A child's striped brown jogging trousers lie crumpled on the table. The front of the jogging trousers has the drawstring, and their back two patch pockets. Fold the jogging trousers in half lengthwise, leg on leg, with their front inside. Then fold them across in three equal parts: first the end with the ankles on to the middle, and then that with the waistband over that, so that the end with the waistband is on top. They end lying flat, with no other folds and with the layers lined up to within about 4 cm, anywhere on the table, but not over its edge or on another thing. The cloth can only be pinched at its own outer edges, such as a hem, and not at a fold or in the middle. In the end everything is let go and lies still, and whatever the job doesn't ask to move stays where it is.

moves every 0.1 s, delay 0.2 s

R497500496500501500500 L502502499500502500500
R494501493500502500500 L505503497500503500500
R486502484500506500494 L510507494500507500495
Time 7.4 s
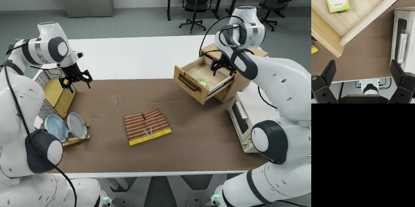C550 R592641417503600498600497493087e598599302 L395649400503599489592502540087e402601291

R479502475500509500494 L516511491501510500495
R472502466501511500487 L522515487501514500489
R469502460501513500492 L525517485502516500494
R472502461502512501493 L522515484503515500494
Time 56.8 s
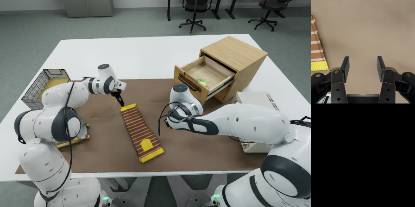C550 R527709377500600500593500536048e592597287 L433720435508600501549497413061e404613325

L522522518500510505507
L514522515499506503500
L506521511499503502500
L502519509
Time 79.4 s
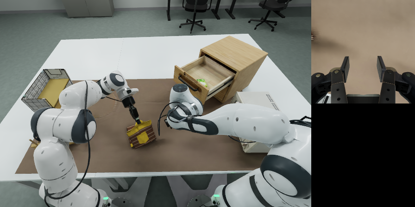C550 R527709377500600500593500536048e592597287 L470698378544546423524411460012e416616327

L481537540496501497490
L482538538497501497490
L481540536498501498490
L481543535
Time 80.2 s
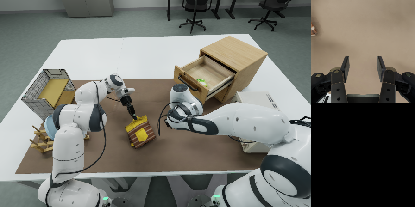C550 R527709377500600500593500536048e592597287 L462715395545541421522409465012e416635346

L490515509500502499509
L490514507500502499515
L490514506500502499506
L489513507500501499511
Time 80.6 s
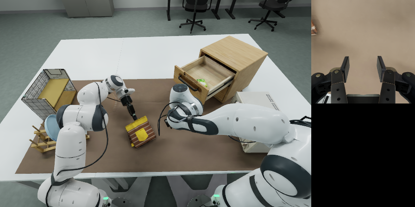C550 R527709377500600500593500536048e592597287 L462718398545541421521409465022e416639349

L488513508500501499506
L483508516500501499508
L480503522
L481499521
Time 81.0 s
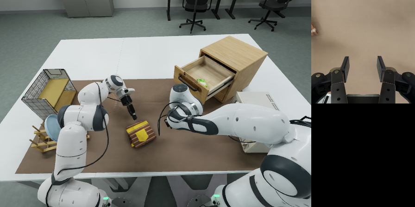C550 R527709377500600500593500536048e592597287 L461718399545541421521409465033e415641350

L484498516
L487492512500501501500
L489486510
L488484508504500504505
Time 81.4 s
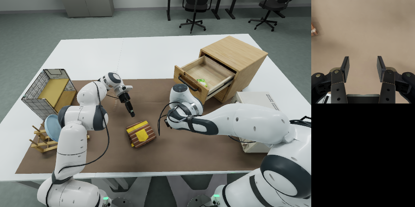C550 R527709377500600500593500536048e592597287 L458715404545541421519409464035e414644352

L485484506507500506505
L481489500512500509506
L479495495517499511500
L479501489521499513500
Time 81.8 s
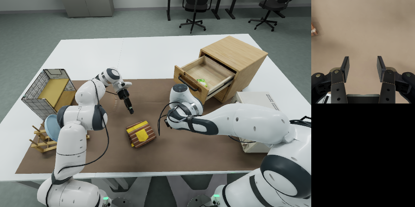C550 R527709377500600500593500536048e592597287 L456708406543547423522412459040e413640349

L479505482522499513500
L478507477523500513500
L476509475523500513500
L475510473523501512505
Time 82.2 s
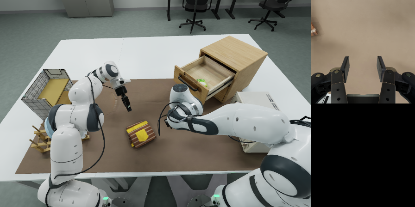C550 R527709377500600500593500536048e592597287 L452706407536567435534426442041e414627339

L474510473523501512505
L474510473523501512506
L474510474524501513500
L475509474524500513500
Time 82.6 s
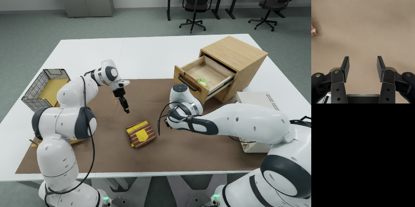C550 R527709377500600500593500536048e592597287 L447706404526584453541446427046e414613323

L476508474524500513500
L481508478517500509500
L483507480516500509500
L483508484515499509500
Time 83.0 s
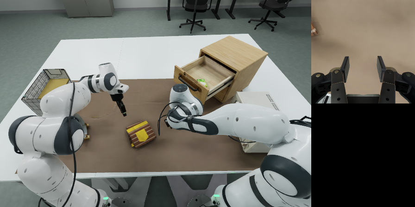C550 R527709377500600500593500536048e592597287 L442707400516595472546468417047e411605308

L484509486515499509500
L488508488512500507500
L489506489511500507500
L489506490512500507500
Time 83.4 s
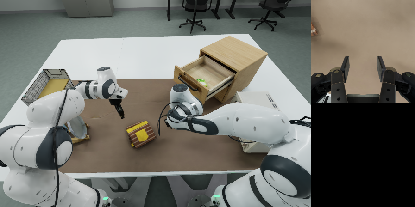C550 R527709377500600500593500536048e592597287 L439707397509598484548482414047e407602297

L489505491512500507500
L490505491511500507505
L491505491510501506505
L493505493508501504505
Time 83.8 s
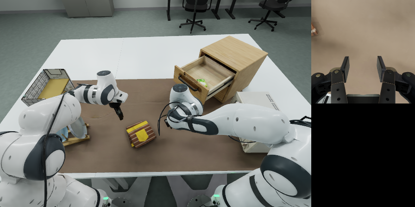C550 R527709377500600500593500536048e592597287 L437707396504600493549492413047e405601291

L494505495506501503500
L495505497504500502500
L496505498503500502500
L496505499503500502500
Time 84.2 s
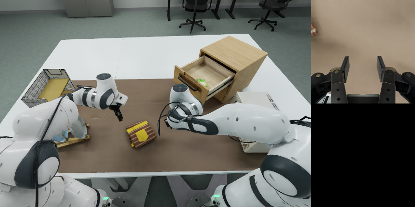C550 R527709377500600500593500536048e592597287 L436707394502600498549497413052e403600288

L496505499503500503500
L497504498502500502500
L498502498
L498500499
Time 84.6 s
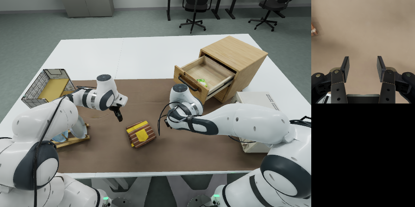C550 R527709377500600500593500536048e592597287 L436708394500600499549499413052e403600287

L497500501
L497499501
L498500501
hold
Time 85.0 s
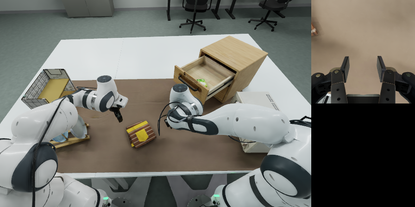C550 R527709377500600500593500536048e592597287 L435708394500600500549500413052e403600286

hold
hold
hold
hold
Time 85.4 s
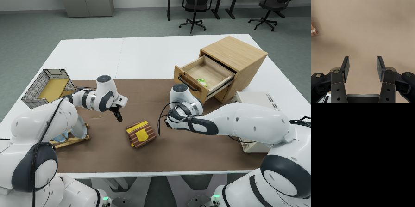C550 R527709377500600500593500536048e592597287 L435708394500600500549500413052e403600286

hold
hold
hold
hold
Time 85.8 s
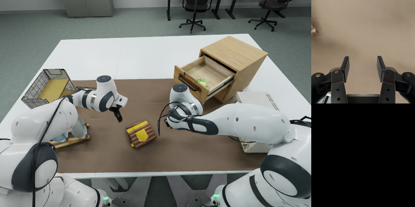C550 R527709377500600500593500536048e592597287 L435708394500600500549500413052e403600286

hold
hold
hold
hold
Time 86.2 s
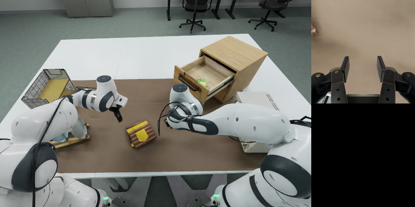C550 R527709377500600500593500536048e592597287 L435708394500600500549500413052e403600286

done
